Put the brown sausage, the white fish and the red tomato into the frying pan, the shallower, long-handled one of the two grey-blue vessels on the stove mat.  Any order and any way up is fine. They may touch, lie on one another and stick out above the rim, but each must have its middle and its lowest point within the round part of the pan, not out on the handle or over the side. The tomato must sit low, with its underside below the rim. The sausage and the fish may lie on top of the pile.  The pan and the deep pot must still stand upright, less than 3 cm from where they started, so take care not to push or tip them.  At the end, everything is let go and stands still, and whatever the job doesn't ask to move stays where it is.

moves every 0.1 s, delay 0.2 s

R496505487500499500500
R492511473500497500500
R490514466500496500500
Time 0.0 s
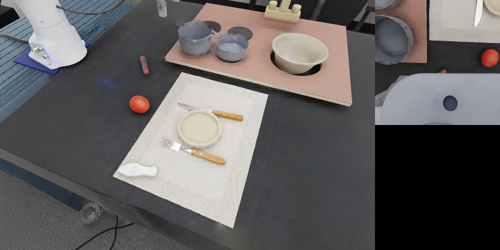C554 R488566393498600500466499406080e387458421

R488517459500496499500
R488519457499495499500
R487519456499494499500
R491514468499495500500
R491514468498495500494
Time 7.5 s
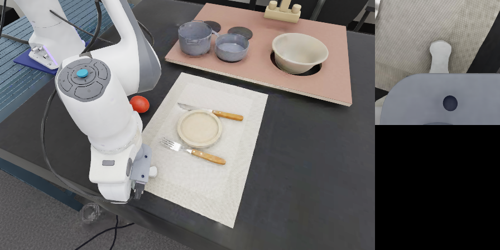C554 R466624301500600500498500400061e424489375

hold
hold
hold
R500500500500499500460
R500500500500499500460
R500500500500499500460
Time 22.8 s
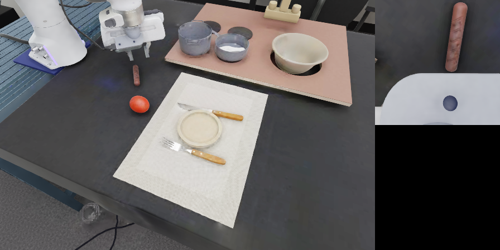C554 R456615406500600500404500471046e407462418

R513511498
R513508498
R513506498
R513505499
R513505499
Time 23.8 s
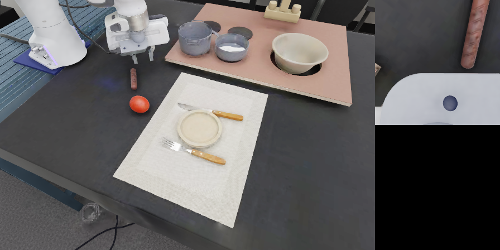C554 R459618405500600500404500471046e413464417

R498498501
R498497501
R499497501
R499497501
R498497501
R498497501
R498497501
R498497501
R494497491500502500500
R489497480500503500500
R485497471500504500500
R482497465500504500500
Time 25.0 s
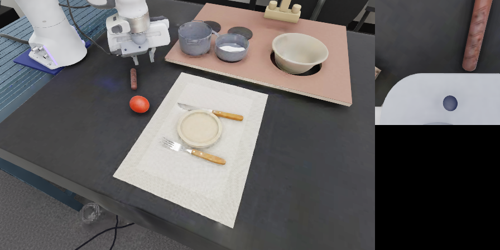C554 R459619404500600500404500473046e414465416

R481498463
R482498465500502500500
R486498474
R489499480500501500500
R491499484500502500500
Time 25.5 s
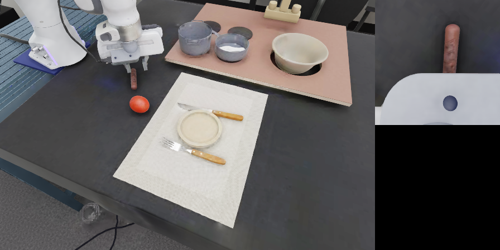C554 R454618391500600500402500479046e412464411

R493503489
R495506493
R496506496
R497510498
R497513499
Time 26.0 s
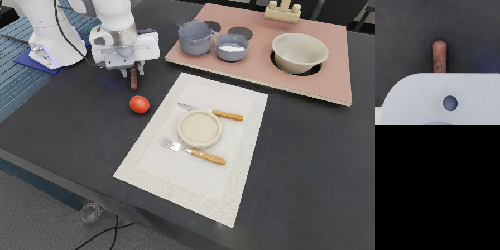C554 R452618387500600500401500483046e411465409

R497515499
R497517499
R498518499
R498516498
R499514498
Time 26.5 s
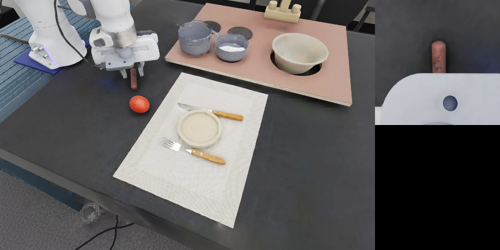C554 R452620388501600500401501483046e413465408

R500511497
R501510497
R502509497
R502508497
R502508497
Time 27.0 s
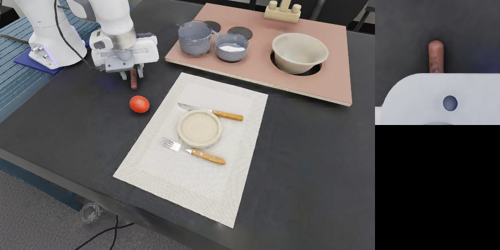C554 R451622388500600500402500482046e415467407

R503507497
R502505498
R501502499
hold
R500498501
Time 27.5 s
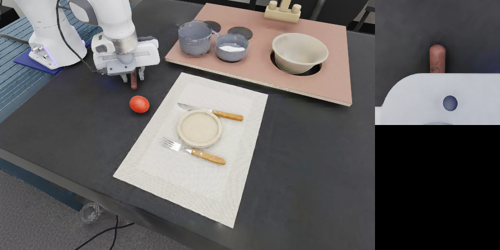C554 R452624387499600500402499481046e417468406

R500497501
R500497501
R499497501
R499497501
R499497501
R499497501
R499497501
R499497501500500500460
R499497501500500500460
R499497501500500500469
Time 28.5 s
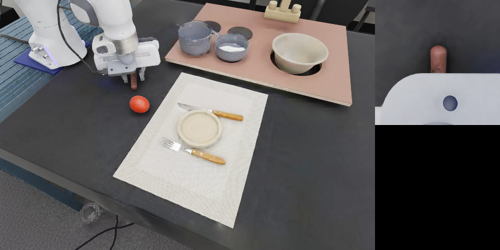C554 R452624387499600500402500481031e418469406

R498498501500500500482
R497499502500500500482
R497500502500500501482
R502485502
R508470503
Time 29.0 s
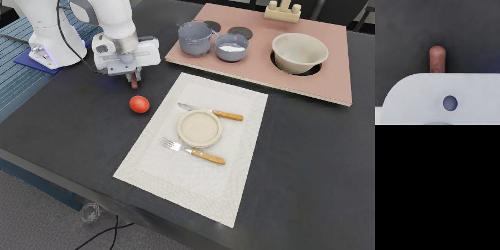C554 R452624387500600500402500481019e417468406

R524455507
R539445512
R552442516
R559444515
R562450511
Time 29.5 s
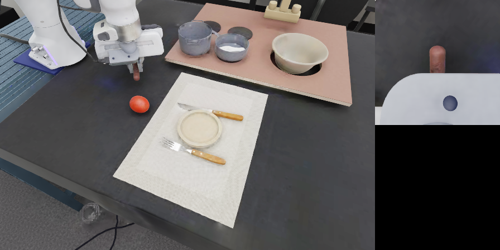C554 R459611391499600501402499480019e406462413

R564455508
R567461508
R570464509497500502490
R566472507497500502490
R561478506497501502490
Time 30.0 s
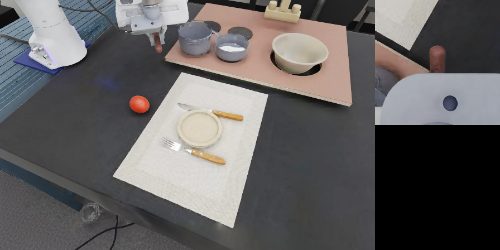C554 R478593397501600502402502480019e395459418

R556485503497501503490
R542496499497501503490
R544500499497502503490
R547500500497502503490
R553498502498502503490
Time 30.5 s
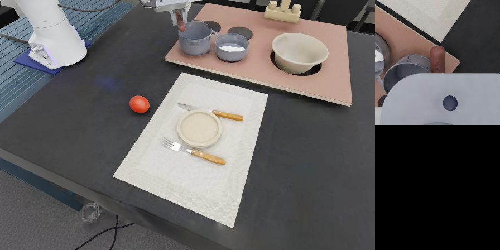C554 R495581403502600502402503479019e399460419

R545500500498502503490
R548503501498502503490
R551506502498502503490
R557506504498502503490
R548508501498502503490
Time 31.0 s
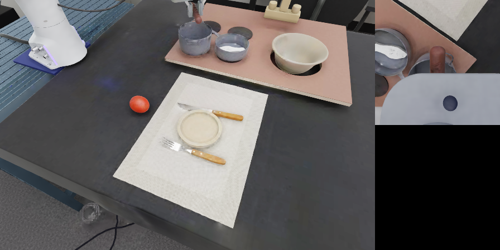C554 R508577406502600502402503479019e406462420

R550515502498502503490
R551521501498502503490
R556525503498503503490
R546524501498503503490
R542534500498503503490
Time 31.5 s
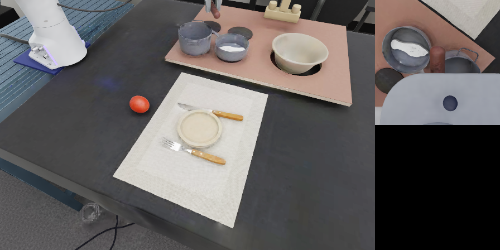C554 R522576410502600502402502478019e416466420

R537541498498503503490
R534545497498503502490
R532544496498502501490
R528541495498502501490
R522537495498503501490
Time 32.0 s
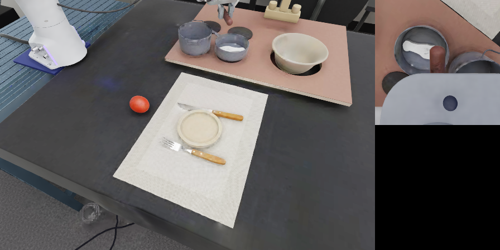C554 R531585413500600502402500479019e426471420

R519532494498503500490
R517529494498503500490
R515526494498503500490
R514525494498502500490
R514525494498502500490
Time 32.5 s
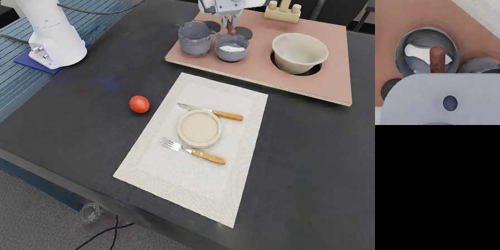C554 R533592413499600502402500479019e432475420

R514526494498502500490
R514525494498502500490
R514522494498502500490
R514520494498502500490
R513518494498502500490
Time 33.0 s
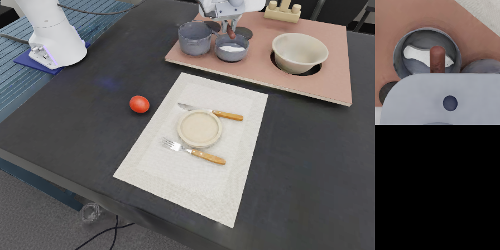C554 R533595413500600502402500479019e433477420

R513517494498502500490
R512517494498503500490
R512517494498503500490
R511516494498502501490
R507515495
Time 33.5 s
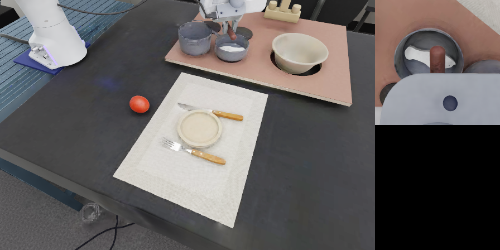C554 R534595413500600502402500479019e434478420

R504510495
R501505497
R499499498
R497496499
R497495499
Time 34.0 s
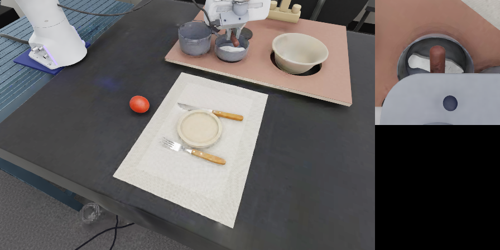C554 R538600412499600501402499481019e438481420

R496495499
R496496500
R496496500
R495497500
R495498500
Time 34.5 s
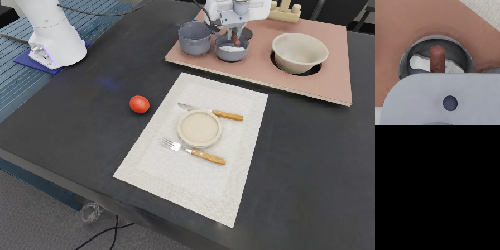C554 R538600411500600500402500481019e438481420

R495499501
R495500500
R496501500
R497501500
hold
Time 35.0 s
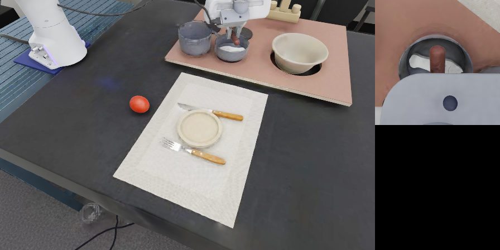C554 R537599412499600500402499481019e438481420

hold
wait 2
R502507500
R503512500
R503516500
R505515500
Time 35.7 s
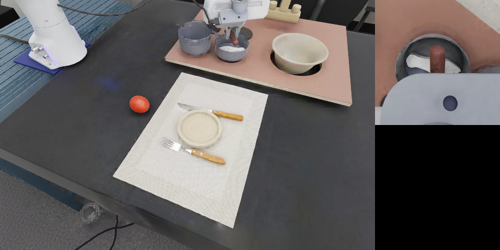C554 R536600412498600500402498481019e438481420

R506517499
R507518499
R507518500
R507518500
R507516500
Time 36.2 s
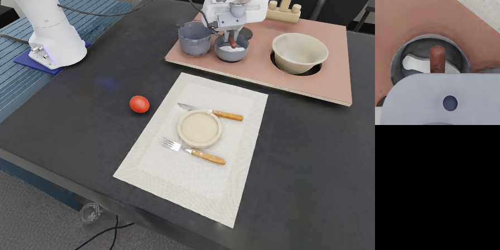C554 R536603412498600500402498481019e439482420

R506515500
R505514500
R505512500
R505510500
R506509500
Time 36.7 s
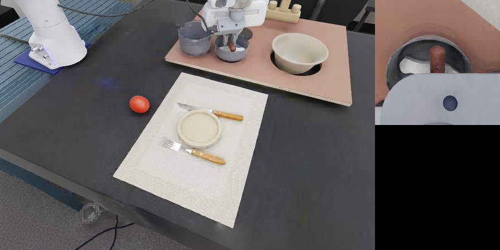C554 R535605412498600500402498481019e440483420

R506508500
R505507500500500499514
R505505500500500499513
R504503500500500499510
R504500500
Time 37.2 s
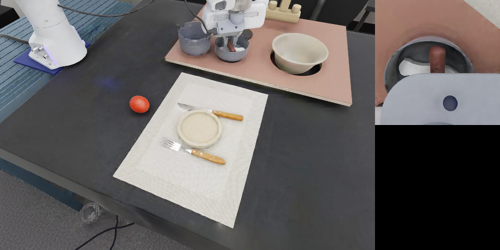C554 R536607411499600500402499481025e441484420

R503499500
R503498500
R502499500
hold
hold
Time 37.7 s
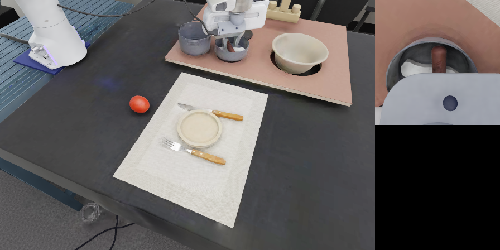C554 R537608411500600500402500481030e441484420

hold
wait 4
R499483500500499501500
R498466500500497501500
R491445495500491500500
R483428490500486500500
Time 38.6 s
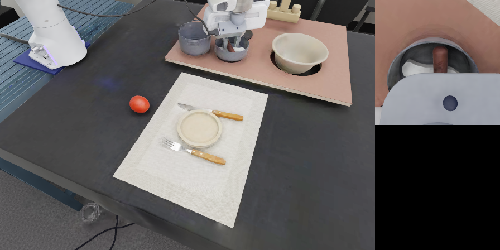C554 R537606411499600500402499481030e439483419

R466426478500481500509
R451432468500480500509
R441453464500481500511
R438472466500483500507
R439485470500484500500
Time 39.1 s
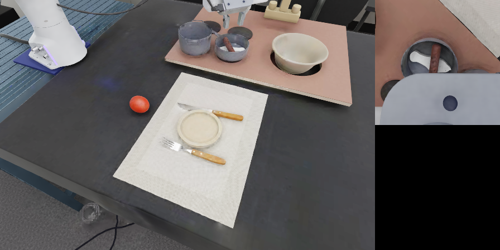C554 R532583404499600500407499463042e429474418

R452492481500488500500
R456496481499488499506
R457498479499488498506
R453500475499486498500
R459499479499489498500
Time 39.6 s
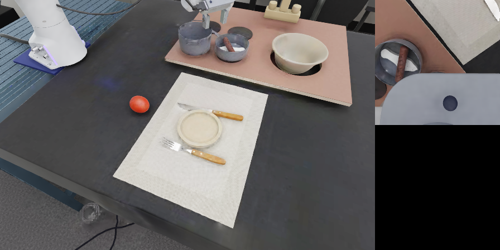C554 R517580394498600501413498450050e417466416

R457500478499489497507
R456502478499488497507
R453504475499486497500
R459503480499488498500
R458505480499488498506
